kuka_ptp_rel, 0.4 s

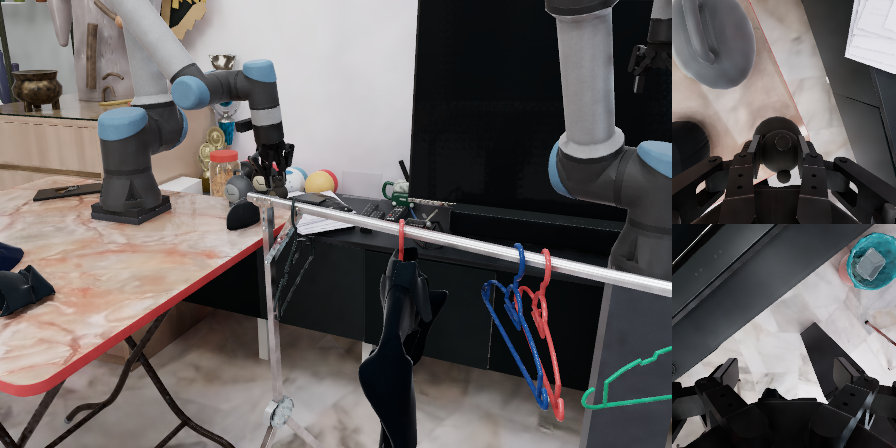R joints -204 -116 117 -90 -90 17, 330 -598 1052, -2 1 -100, -65 -76 0, 85. L joints -270 -95 145 -144 -83 208, 164 272 809, 11 -6 -99, 87 -47 13, 30. Camera -1228 -404 1229, 89 32 -33, 34 -94 0

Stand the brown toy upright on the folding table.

L: PTP_REL {A1 -0.12, A2 1.61, A3 0.59, A4 -2.20, A5 -0.01, A6 -0.11}
L: GRIP(0.1)
